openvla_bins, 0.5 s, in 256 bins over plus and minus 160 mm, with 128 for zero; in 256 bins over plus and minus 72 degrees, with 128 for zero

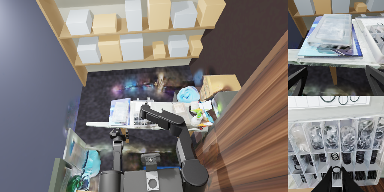R 16 188 1411, 3 55 83, 100 3 -5, 15. L -197 280 1350, -4 -56 83, 100 -5 1, 99. Camera 1335, -3 -55 -83

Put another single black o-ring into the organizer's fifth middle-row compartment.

129 129 129 128 128 128 28 128 128 128 128 128 128 252
